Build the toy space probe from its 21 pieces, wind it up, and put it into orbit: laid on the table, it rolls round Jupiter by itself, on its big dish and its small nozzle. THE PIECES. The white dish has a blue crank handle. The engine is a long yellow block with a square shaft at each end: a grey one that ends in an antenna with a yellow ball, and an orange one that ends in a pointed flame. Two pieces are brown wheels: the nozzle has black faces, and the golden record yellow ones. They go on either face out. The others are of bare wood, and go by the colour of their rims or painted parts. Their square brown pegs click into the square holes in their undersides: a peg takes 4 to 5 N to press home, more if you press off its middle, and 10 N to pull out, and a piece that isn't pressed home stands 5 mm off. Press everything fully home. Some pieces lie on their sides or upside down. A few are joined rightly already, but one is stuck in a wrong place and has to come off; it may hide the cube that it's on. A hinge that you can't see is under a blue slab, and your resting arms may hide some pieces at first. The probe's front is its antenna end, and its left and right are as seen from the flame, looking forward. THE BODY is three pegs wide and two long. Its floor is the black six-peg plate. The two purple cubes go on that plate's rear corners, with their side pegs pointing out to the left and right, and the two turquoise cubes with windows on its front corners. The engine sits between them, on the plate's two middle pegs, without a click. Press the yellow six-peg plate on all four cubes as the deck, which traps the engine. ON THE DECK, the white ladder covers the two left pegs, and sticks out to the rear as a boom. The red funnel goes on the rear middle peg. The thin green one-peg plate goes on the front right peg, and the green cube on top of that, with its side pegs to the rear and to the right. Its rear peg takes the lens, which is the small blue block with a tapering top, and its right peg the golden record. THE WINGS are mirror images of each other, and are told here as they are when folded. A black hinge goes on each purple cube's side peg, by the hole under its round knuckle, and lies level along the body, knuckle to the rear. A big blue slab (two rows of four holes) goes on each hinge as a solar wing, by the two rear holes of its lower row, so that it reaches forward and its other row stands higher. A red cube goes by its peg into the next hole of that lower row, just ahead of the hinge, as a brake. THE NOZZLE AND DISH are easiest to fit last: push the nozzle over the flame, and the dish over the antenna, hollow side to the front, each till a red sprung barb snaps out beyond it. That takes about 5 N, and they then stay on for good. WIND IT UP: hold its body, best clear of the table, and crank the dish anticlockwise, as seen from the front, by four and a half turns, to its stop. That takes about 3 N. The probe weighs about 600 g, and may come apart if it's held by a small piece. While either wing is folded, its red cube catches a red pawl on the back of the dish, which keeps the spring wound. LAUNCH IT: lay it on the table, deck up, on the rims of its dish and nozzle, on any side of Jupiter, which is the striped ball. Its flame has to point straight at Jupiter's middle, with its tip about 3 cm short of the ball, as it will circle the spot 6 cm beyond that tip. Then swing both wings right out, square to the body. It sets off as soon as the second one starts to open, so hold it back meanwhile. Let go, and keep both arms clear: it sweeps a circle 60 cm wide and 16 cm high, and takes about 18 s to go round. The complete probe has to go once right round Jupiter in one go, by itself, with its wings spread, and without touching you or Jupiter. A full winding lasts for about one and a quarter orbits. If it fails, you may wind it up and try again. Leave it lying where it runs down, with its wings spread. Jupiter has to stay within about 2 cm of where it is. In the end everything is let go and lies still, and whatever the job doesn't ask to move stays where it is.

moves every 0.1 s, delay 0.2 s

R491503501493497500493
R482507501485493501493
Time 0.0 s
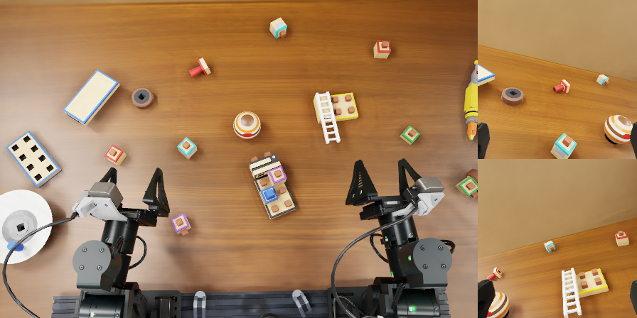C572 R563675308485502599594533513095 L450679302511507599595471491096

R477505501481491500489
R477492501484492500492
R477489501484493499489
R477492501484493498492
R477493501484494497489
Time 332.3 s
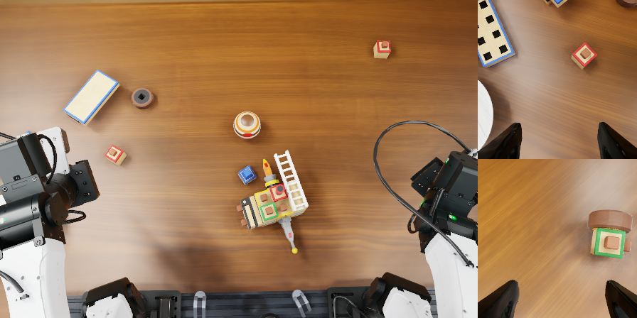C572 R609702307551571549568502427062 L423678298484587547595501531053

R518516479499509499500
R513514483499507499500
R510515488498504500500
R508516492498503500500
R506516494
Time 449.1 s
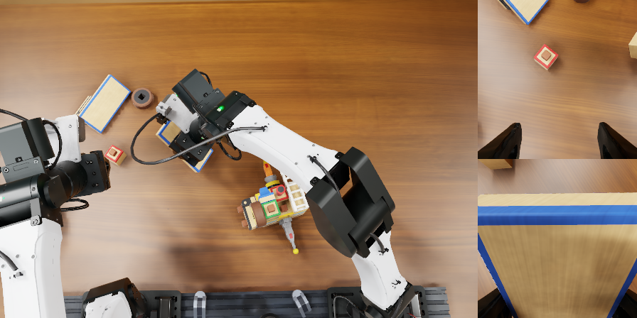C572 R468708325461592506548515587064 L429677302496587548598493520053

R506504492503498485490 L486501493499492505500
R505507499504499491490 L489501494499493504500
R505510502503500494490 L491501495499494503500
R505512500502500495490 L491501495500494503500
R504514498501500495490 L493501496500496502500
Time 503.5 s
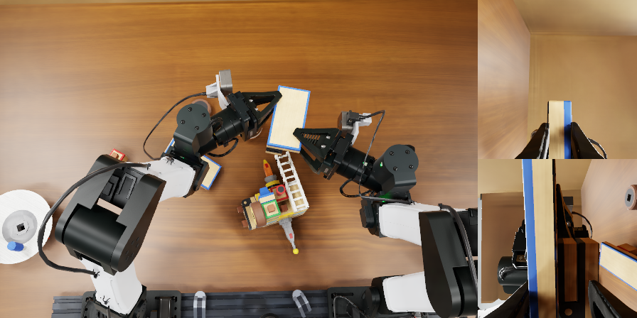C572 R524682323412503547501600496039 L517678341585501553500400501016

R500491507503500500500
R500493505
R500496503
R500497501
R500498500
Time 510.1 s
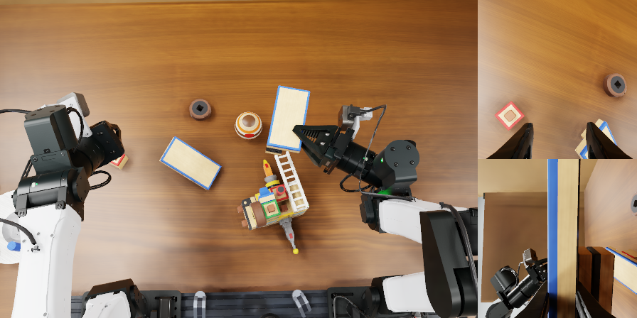C572 R524679325412501547500600499016 L434680321503575566590469531037

L484493496499499508500
L485494496499499508500
L485494496499499507500
L485494497499499507500
L487494499499499506500
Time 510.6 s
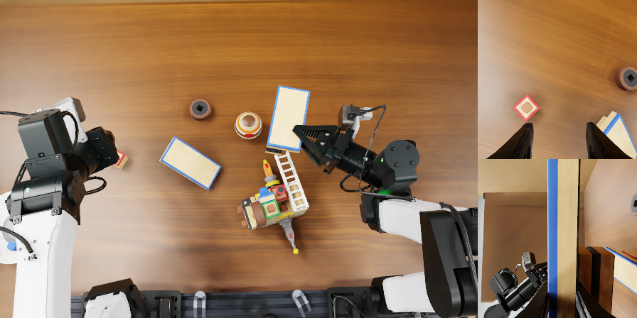C572 R524679325412501547500600499016 L432680317499578563592475531037

L489494501500499505500
L490494503500499504500
L490494503501498504500
L490494503501498504500
L490495502500498503500
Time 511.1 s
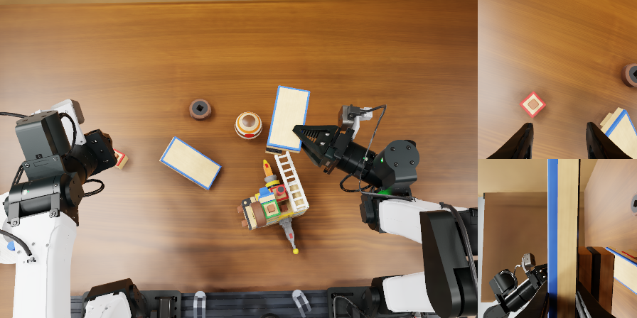C572 R524679325412501547500600499016 L431679317498578562592477531037

L492496502500499503500
L495498502
L498502501
L499503500
L499502500
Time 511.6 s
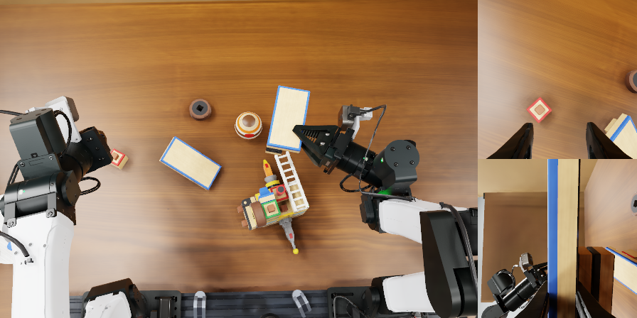C572 R524679325412501547500600499016 L429677317495577563593480532037

L500501500
hold
hold
L495499486496500503500
L489499472492501507500
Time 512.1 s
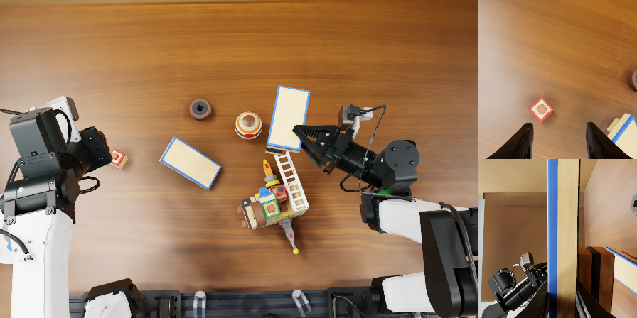C572 R524679325412501547500600499016 L429678317495578562593480532037

L484496465491502511500
L484490464492504513500
L485490463492505513500
L488492472494504511500
L492495493493500502500
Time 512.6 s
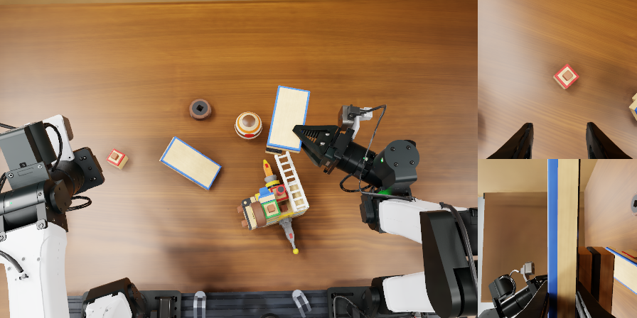C572 R524679325412501547500600499016 L425678302489587548594494533037

L495499509490496493500
L497503518488492487500
L499509519487489484500
L502508520488486483506
L503507521489485482506
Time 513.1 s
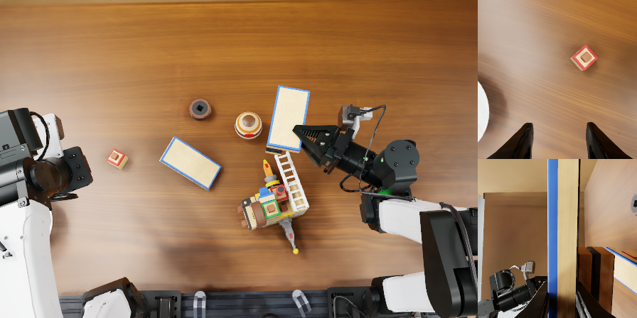C572 R524679325412501547500600499016 L421679303492595531593496537037

L504511521488484482506
L504514521488483482500
L504516521487483483500
L504517520486482483500
L505519519486482484506
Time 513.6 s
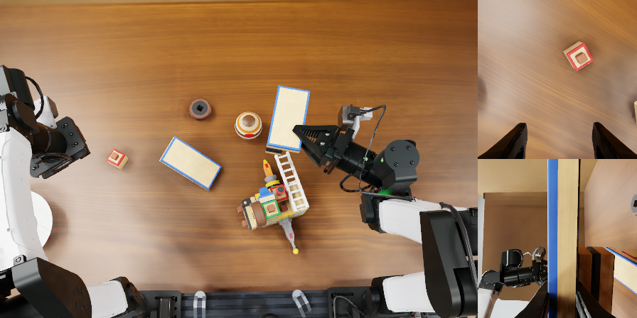C572 R524679325412501547500600499016 L420683311508599511583488554045

L505521519486481485506
L506523517485481485505
L505524517484481486500
L506527515483481487500
L507528515483481487500
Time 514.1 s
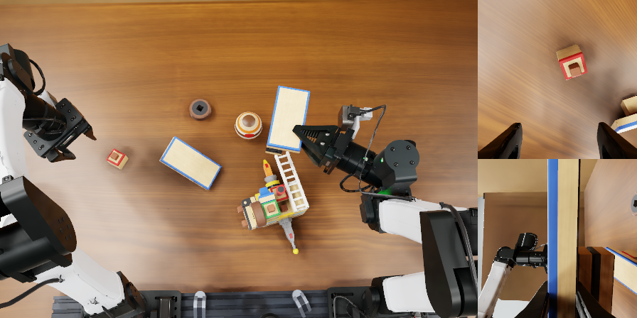C572 R524680325412501547500600499016 L419692319524597492569489572053

L508528512483481488500
L508526509485483490500
L507522507487485492500
L507514504491488494500
L508511502495491496500
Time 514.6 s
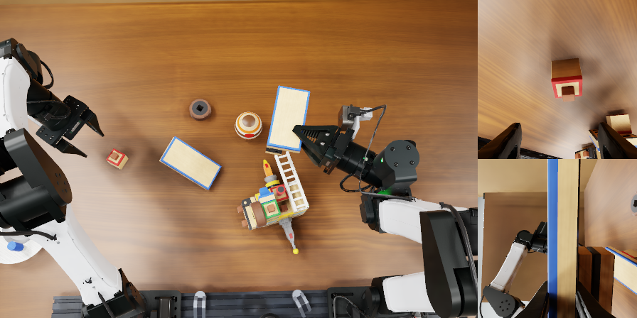C572 R524679325412501547500600499016 L420703324538590477554498584053

L509510499497493496500
L510511498497495497500
L511513495496495496500
L513515492495496496500
L514515492495496496500
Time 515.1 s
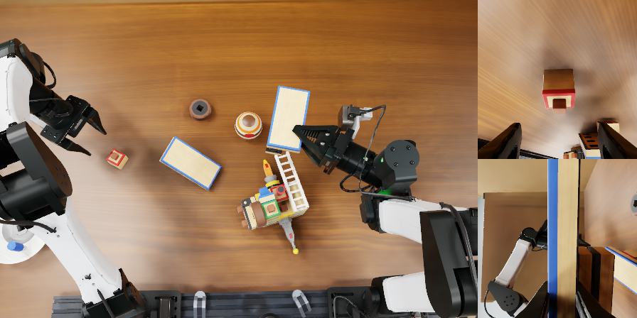C572 R524680325412501547500600499016 L420706325540589479550499587053

L514514492495496496500
L513511493495497496500
L512508493495497496500
L512508493496497496500
L512508494496497496500
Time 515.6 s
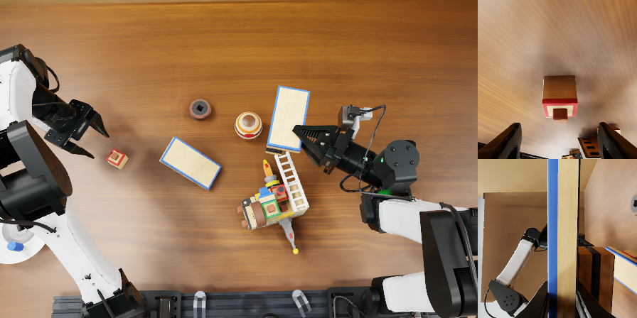C572 R524680325412501547500600499016 L420708325541589478549499587053

L512507493496497496500
L511506494496498496500
L508505495497498497500
L506503498498499498500
L504503498
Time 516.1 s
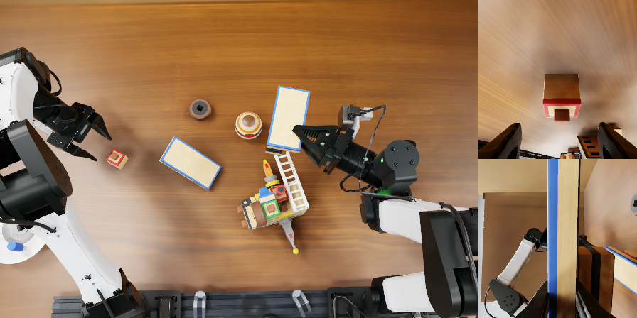C572 R524680325412501547500600499016 L422709323543587477547500588053

L502502500
L502502499
hold
hold
hold
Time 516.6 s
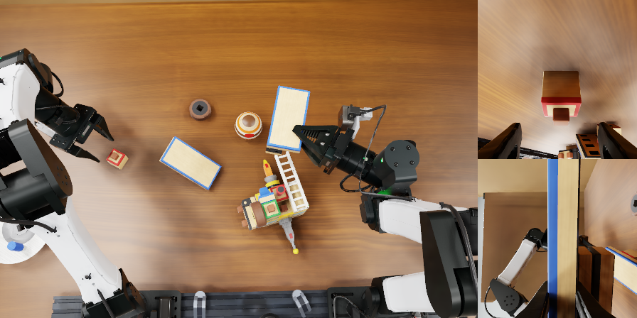C572 R524680325412501547500600499016 L423710323544586476546500589053

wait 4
L503508499
L506515497
L507512496
L507509496
L506509498
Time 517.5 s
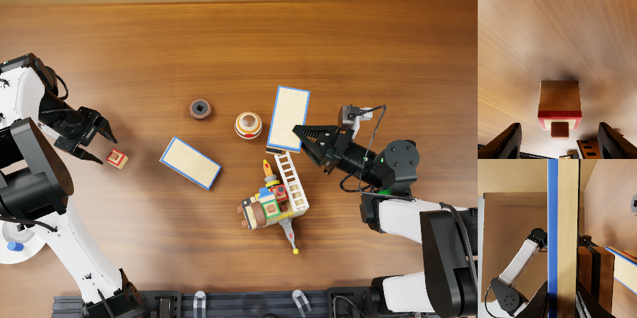C572 R524680325412501547500600499016 L425714322544586476547501588053

L506508497
L505506497
L504505499
L504504499
L504504499
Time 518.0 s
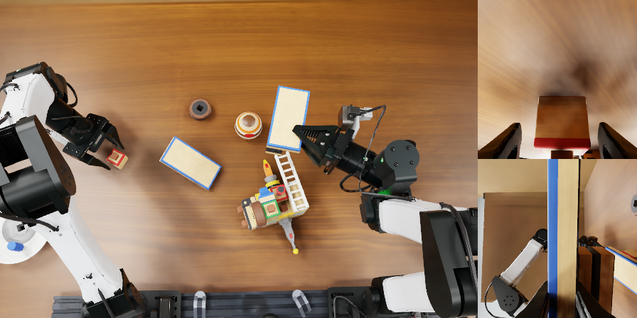C572 R524680325412501547500600499016 L427719321544586475547501588053

L504504499
L504503499
L503501500
L502498500
L501497501
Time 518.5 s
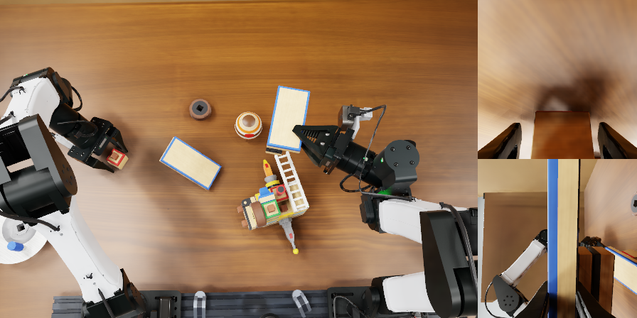C572 R524680325412501547500600499016 L428722320544586475547501588053

L501497501
L500497502
L500497502
L500497502
L500497502
L500497502
L500497501
L499497501
L499497501
L499497501
L499497501501500501467
L499497501501500501467
L499497501501500501485
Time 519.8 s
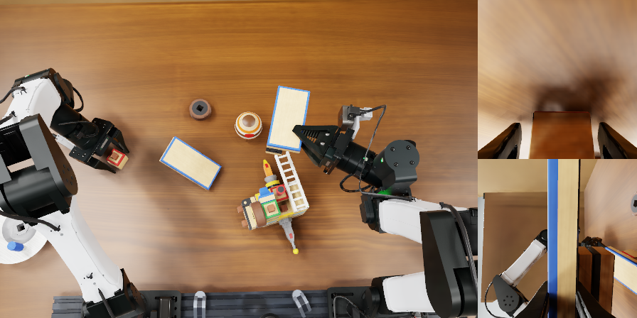C572 R524680325412501547500600499016 L428722320545586475546501589036

L499497501501500501490
L499498501501500501490
L500499500500500501490
hold
hold
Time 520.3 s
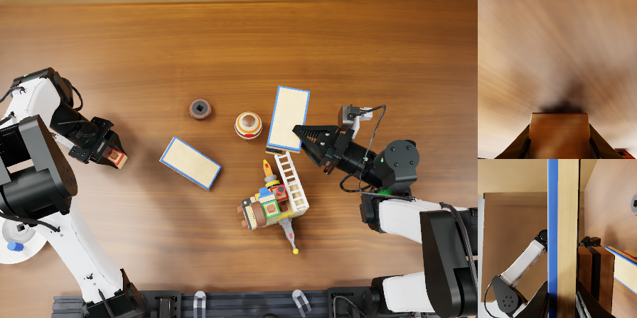C572 R524680325412501547500600499016 L428721321544587476546501589031

hold
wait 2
L499489501
L498477502
L494475503505506506490
L489478508512511512490
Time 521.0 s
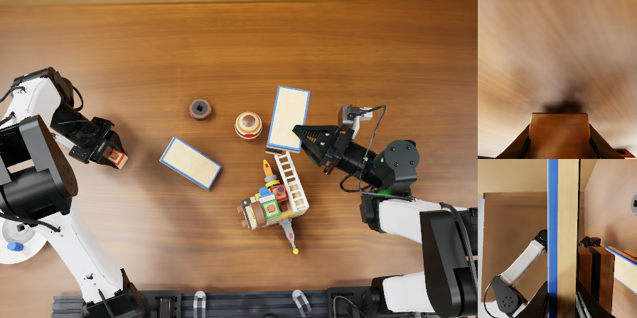C572 R524680325412501547500600499016 L429719319545585473546503589031

L489483510515514516490
L491489506513515517490
L493493504511515516490
L494494503511514516490
L494492505512513516490
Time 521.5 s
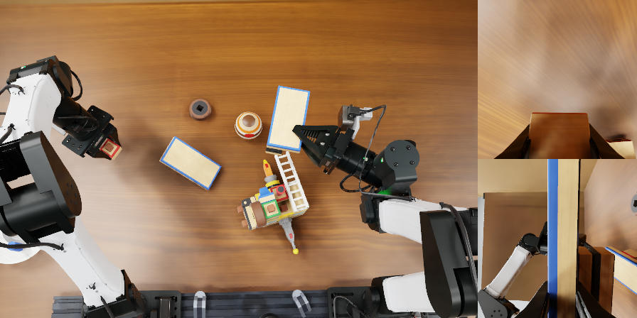C572 R524680325412501547500600499016 L427711324526596487557496582031

L495490505513512516490
L495492506513512516490
L495494506512511516490
L494498506511511517490
L493500507511510518490
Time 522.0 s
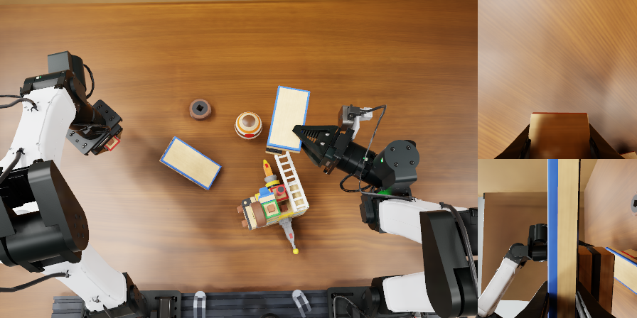C572 R524680325412501547500600499016 L427707328505600507569491572031

L492503506512510519490
L492504506512509519490
L492507504512508519490
L492509503512508520490
L493511500511507520490
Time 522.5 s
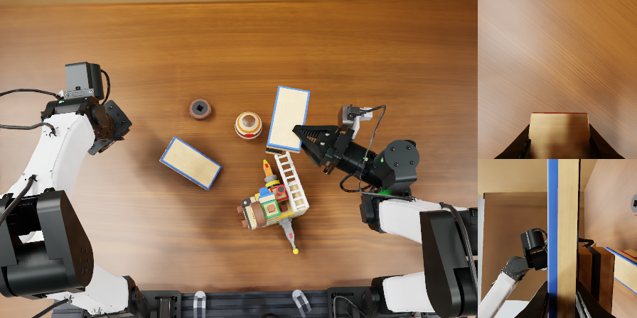C572 R524680325412501547500600499016 L427707333485594532578491562031

L494512497511506520490
L494513493512504520490
L494514489512503520490
L494514482512501519490
L493513477511500519490
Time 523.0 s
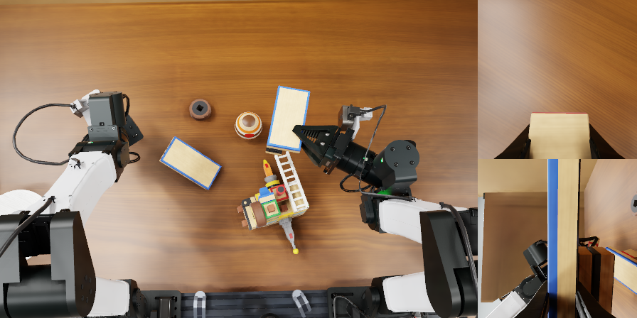C572 R524680325412501547500600499016 L428710335469576557584493554031

L492510471511499518490
L492507469510498517490
L492506474506498514490
L492512481501498510490
L492515488499498508490
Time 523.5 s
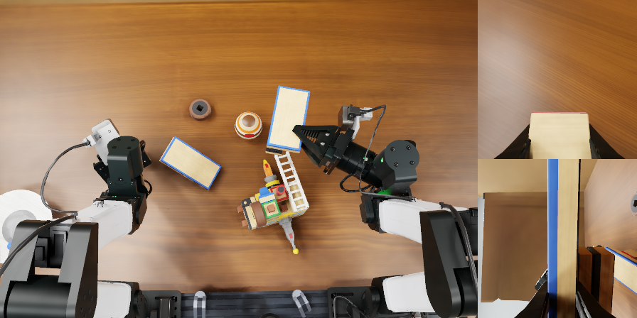C572 R524680325412501547500600499016 L428712326458554573585495553031

L494521489496499507490
L496522489494499506490
L496519491495499505490
L496517494495499504490
L496518494494500504490
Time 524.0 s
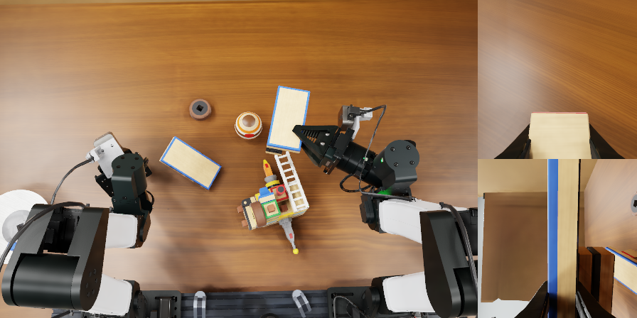C572 R524680325412501547500600498016 L427715324454548575584496554031

L497518494495500504490
L497517495495500504490
L497515494494500504490
L497511495495500503490
L497509496495500503490
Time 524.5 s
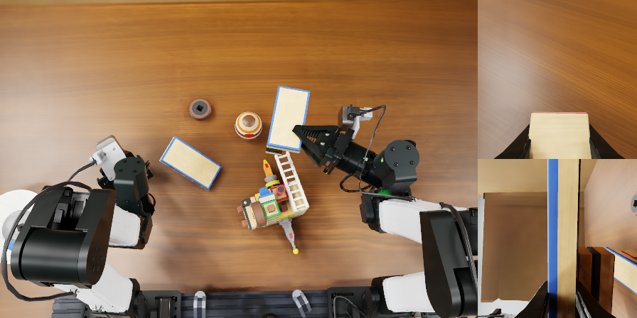C572 R524680325412501547500600498016 L427718323454548574584497554031

L497509496495500503490
L497509496495500503490
L497507496496499503490
L497505498497499502490
L498502499
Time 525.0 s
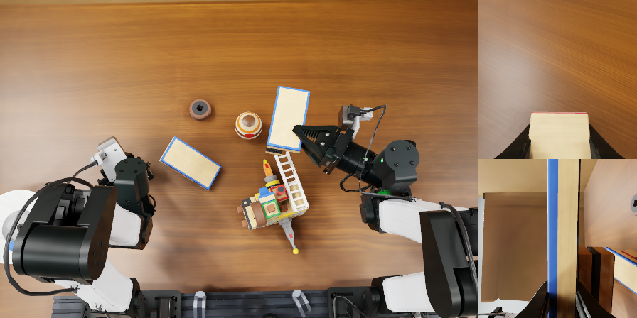C572 R524680325412501547500600498016 L427720322453550573584500554031

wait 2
L500499502
L500499502
L500499502
L500499502
L500499502
L501499502
L501499502
L500499502501500500523
L500499502501500500523
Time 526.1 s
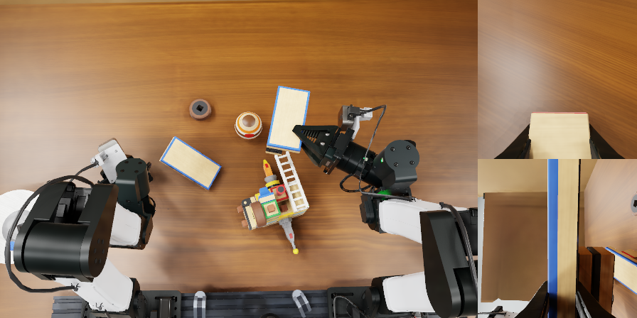C572 R524680325412501547500600498016 L426721322452551572584502555031

L500499501501500500514
L500498502
L500498501
hold
L505492494501500499500
